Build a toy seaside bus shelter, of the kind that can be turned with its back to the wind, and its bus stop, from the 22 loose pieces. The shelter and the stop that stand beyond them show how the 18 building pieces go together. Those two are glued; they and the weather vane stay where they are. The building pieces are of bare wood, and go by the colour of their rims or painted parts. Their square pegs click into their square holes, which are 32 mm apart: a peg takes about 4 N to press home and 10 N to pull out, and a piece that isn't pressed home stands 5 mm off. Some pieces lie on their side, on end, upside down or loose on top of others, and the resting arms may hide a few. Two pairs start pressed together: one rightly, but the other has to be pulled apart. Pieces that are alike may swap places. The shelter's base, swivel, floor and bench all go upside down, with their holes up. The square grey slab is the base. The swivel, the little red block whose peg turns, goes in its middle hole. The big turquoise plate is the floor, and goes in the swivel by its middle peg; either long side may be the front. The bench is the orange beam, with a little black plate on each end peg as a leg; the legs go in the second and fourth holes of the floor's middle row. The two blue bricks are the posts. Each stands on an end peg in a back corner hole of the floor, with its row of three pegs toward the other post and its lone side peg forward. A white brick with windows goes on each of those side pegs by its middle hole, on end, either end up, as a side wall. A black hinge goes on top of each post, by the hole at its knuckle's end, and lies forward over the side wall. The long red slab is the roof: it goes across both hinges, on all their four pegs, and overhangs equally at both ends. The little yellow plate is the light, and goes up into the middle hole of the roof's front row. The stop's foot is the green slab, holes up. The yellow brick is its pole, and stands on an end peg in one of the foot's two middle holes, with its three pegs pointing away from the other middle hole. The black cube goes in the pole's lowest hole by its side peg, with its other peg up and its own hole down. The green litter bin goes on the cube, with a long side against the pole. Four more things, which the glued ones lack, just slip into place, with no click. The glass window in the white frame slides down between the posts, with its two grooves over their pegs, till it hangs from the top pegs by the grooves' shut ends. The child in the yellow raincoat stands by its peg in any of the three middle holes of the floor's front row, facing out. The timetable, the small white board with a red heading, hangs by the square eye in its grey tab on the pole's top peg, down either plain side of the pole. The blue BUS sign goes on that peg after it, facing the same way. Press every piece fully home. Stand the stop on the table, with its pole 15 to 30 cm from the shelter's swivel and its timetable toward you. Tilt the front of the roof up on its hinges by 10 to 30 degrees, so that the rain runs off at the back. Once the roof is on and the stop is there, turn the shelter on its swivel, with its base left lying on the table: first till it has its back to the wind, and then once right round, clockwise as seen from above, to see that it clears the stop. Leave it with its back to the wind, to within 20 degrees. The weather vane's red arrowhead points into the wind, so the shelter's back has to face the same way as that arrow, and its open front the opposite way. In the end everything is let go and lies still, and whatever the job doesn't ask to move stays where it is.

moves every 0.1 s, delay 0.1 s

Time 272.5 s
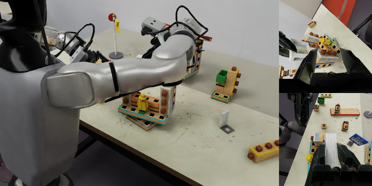C534 R505585428434566535543496590021e517556368 L480593415576550458436571469049e403561437

R500502499
R500502499
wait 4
R500502500
R500503500
R500503500
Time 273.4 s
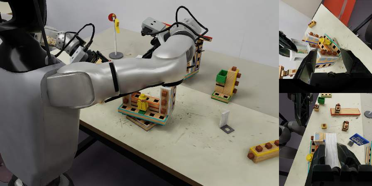C534 R505585427434566535543496590021e517557368 L480593415576550458436571469049e403561437

R500503499
R500503500
R500502500
R499502500
hold
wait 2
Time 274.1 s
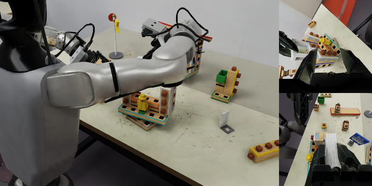C534 R505586427434566535543496590021e517557368 L480593415576550458436571469049e403561437

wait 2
R500506500
R500511500
R500515500
R500516500
R500517500
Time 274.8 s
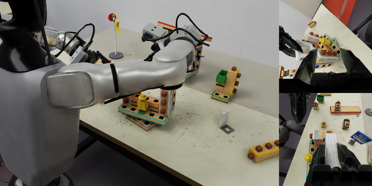C534 R505590428434566535544497590021e518559368 L480593415576550458436571469049e403561437

R500516500
R499510500
R500509500
R500509500
R500510500
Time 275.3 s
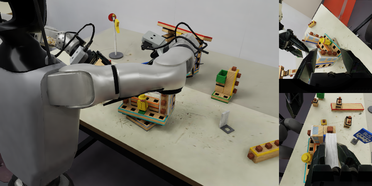C534 R505595428434566535544496590021e518561368 L480593415576550458436571469049e403561437

R500507500
R499507500
R499508500
R499509499
R500507500
